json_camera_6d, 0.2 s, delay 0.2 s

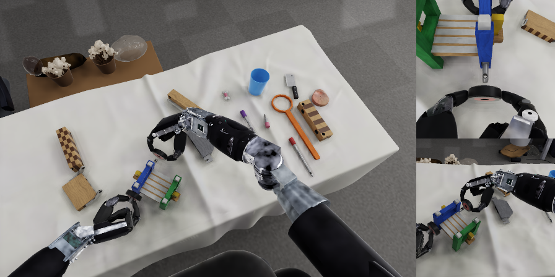R -141 43 787, -43 79 44, -88 -48 0, 45, tips 28 7 146, 17 74 142, 2 26 75, -14 30 76, -32 34 79. L -210 168 727, 37 -62 69, 86 50 0, 13, tips -15 30 138, -5 67 135, 6 33 70, 22 35 69, 39 39 69. Camera 764, 1 -45 -89
{"right": {"position": [-0.141, 0.043, 0.787], "rotation": [-0.208, 0.387, -0.898, -0.877, -0.481, -0.004], "gripper": 0.045, "thumb": [0.028, 0.007, 0.146], "index": [0.017, 0.074, 0.142], "middle": [0.002, 0.026, 0.075], "ring": [-0.014, 0.030, 0.076], "little": [-0.032, 0.034, 0.079]}, "left": {"position": [-0.210, 0.168, 0.727], "rotation": [0.345, -0.600, -0.722, 0.864, 0.503, -0.005], "gripper": 0.013, "thumb": [-0.015, 0.030, 0.138], "index": [-0.005, 0.067, 0.135], "middle": [0.006, 0.033, 0.070], "ring": [0.022, 0.035, 0.069], "little": [0.039, 0.039, 0.069]}}

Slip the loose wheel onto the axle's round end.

{"right": {"position": [-0.143, 0.048, 0.785], "rotation": [-0.199, 0.365, -0.909, -0.878, -0.479, 0.000], "gripper": 0.000, "thumb": [0.028, 0.006, 0.146], "index": [0.017, 0.074, 0.142], "middle": [0.002, 0.026, 0.075], "ring": [-0.014, 0.030, 0.076], "little": [-0.032, 0.034, 0.079]}, "left": {"position": [-0.210, 0.168, 0.727], "rotation": [0.345, -0.600, -0.721, 0.865, 0.502, -0.004], "gripper": 0.000, "thumb": [-0.015, 0.029, 0.139], "index": [-0.005, 0.067, 0.134], "middle": [0.006, 0.033, 0.070], "ring": [0.022, 0.035, 0.069], "little": [0.039, 0.039, 0.069]}}
